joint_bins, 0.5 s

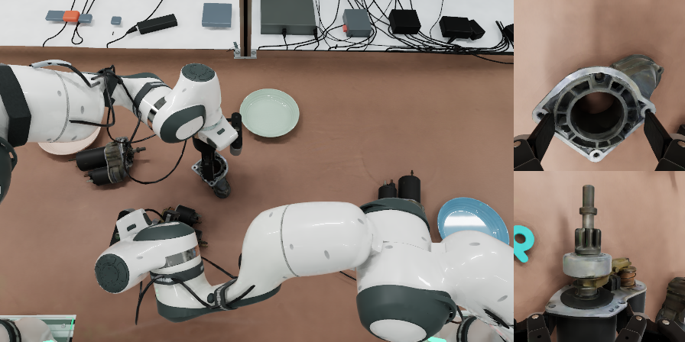R joints 66 62 18 -64 -52 115 30, 285 195 34, 49 -8 -87, 82 -29 49, 69. L joints -24 38 -18 -101 9 131 42, 475 100 54, -12 1 -99, -99 -3 12, 88. Camera -2 -4 951, 46 -3 -89, -1 -100 3

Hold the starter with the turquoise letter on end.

129 128 127 128 129 128 128 200 121 122 134 116 138 146 117 254
